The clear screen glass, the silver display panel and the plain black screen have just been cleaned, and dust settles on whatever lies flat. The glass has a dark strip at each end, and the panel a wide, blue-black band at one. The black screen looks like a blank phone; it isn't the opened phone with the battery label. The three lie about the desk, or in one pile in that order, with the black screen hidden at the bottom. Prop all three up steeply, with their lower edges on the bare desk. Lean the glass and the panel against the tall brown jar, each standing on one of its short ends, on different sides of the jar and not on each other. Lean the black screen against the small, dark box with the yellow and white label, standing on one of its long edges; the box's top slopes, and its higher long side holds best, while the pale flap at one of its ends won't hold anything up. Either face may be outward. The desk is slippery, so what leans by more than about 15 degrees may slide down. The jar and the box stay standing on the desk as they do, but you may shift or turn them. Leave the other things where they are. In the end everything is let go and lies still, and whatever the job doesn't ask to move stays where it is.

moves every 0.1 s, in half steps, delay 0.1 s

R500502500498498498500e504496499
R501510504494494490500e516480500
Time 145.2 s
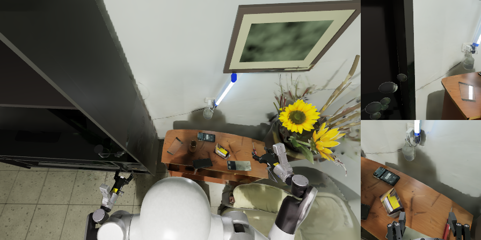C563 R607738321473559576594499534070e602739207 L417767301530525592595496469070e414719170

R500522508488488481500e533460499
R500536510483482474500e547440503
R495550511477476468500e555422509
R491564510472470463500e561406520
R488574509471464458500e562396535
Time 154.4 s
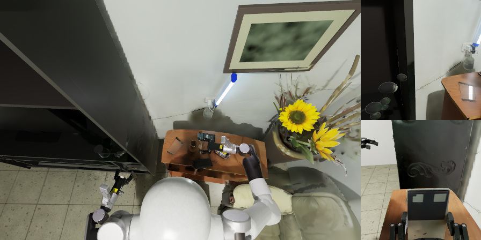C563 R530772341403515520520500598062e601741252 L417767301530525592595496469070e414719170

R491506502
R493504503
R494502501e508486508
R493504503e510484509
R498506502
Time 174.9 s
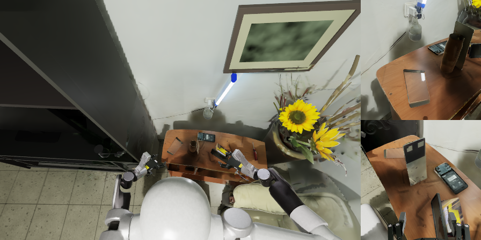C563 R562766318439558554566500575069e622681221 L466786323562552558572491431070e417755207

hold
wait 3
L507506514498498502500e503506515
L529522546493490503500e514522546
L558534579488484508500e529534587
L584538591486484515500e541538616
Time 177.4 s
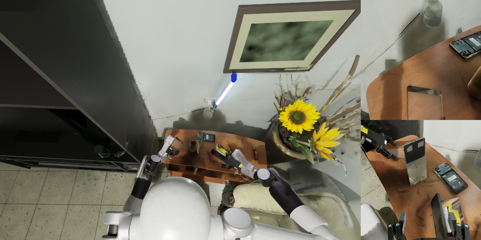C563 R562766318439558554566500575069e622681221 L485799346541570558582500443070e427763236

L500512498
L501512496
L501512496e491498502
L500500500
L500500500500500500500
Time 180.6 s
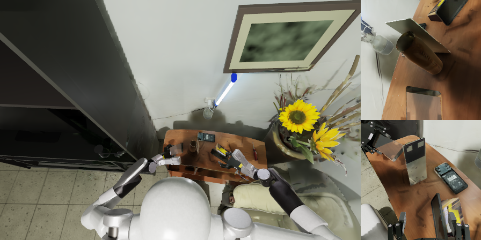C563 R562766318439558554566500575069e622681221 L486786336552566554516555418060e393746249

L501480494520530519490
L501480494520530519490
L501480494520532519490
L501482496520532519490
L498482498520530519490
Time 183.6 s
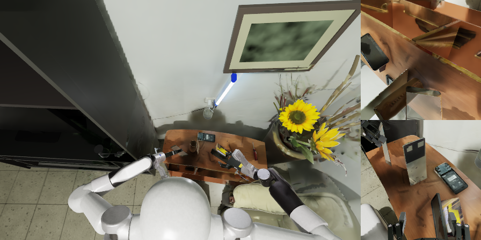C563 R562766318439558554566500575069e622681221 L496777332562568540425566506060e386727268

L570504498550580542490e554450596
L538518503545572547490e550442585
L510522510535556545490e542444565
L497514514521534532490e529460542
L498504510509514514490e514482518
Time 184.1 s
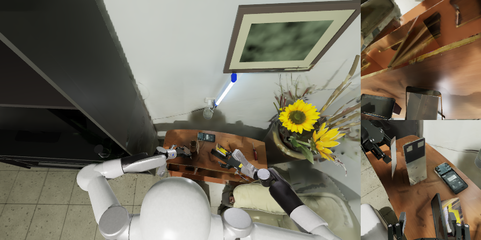C563 R562766318439558554566500575069e622681221 L508780332557578528432524569060e397717287

L499500504
hold
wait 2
L505506505
L508510508
L513512505
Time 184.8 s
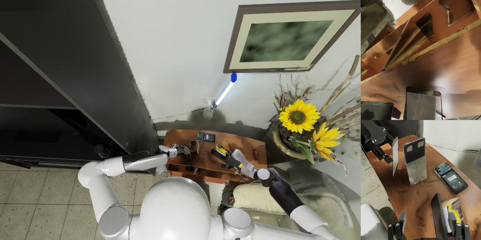C563 R562766318439558554566500575069e622681221 L508780333554579528434520573060e399715290

L511512505
L508510502
L506510501
L508512502
L506512501
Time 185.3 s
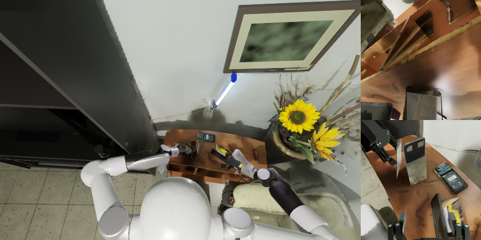C563 R562766318439558554566500575069e622681221 L510782334554579528434520573060e401716291

L502512498
L500512498
L500510498500500500514
L500506498500500500511
L500504498498500500509
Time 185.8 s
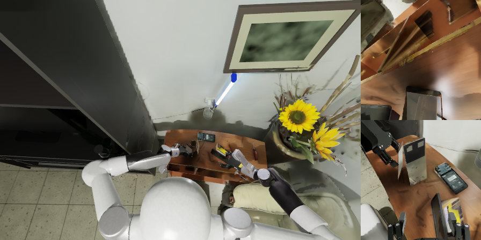C563 R562766318439558554566500575069e622681221 L511784335554579528434519573064e402717291

L500504498
L500504498
L501504496
hold
hold
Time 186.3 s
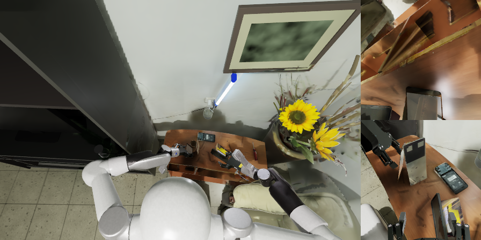C563 R562766318439558554566500575069e622681221 L511784334554579528434520573069e401716291

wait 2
L490486491
L479470483
L468450476
L464438471
L461430464
L459428462
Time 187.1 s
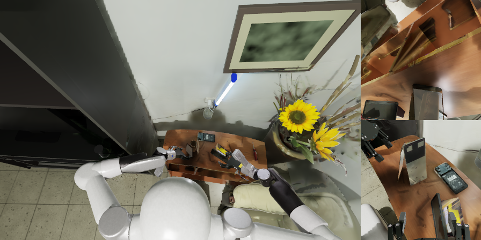C563 R562766318439558554566500575069e622681221 L505775327554580527434521572069e394713287

L458426460
L458426460
L474452480
L490480500
L497496503
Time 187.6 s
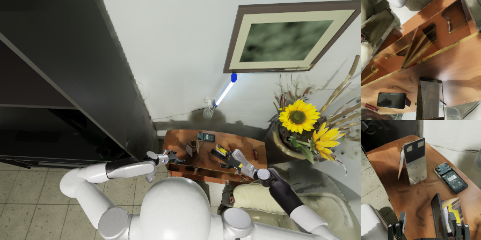C563 R562766318439558554566500575069e622681221 L497761318555579527434521572069e385706281

L500496502
L500496502
L500496502
hold
hold
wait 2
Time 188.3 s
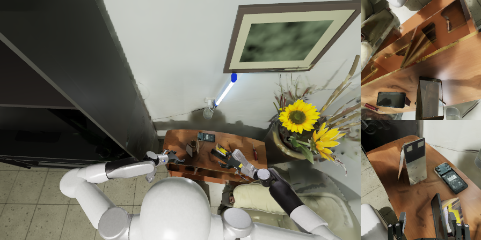C563 R562766318439558554566500575069e622681221 L497761319555579527434520573069e385706281

hold
hold
hold
hold
hold
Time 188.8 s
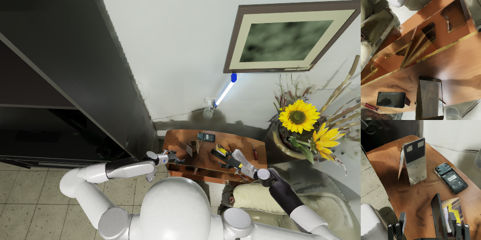C563 R562766318439558554566500575069e622681221 L497761319555579527434520573069e385706281

hold
hold
hold
hold
hold
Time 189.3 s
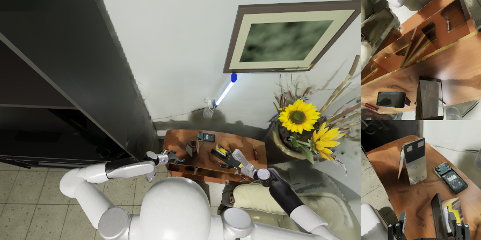C563 R562766318439558554566500575069e622681221 L497761319555579527434520573069e385706281

done
